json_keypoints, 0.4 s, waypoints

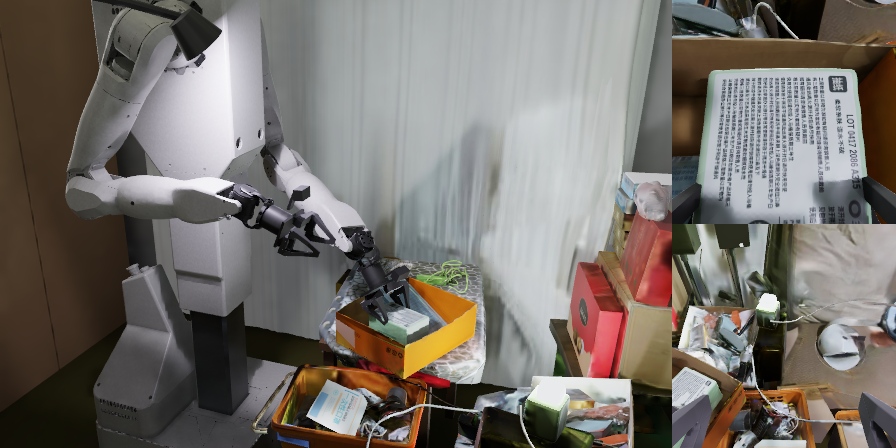R 441 -253 358, 93 -2 -36, -2 -100 2, 89. L 560 -45 99, 60 -29 -75, -45 -90 -1, 82. Base. Camera 914 -1439 875, -33 88 -34, 94 35 0
{"right": {"points": [329.0, -250.3, 400.7, 441.8, -198.4, 356.5, 440.0, -307.5, 358.6]}, "left": {"points": [488.9, -9.9, 189.1, 537.8, -90.5, 99.1, 583.1, 0.5, 99.7]}, "base": [0.0, 0.0, 0.000]}

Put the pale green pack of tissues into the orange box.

{"right": {"points": [329.1, -250.2, 400.8, 441.8, -198.5, 356.3, 440.0, -307.4, 358.4]}, "left": {"points": [489.7, -9.6, 167.9, 539.3, -83.8, 75.8, 579.4, -2.6, 76.5]}}
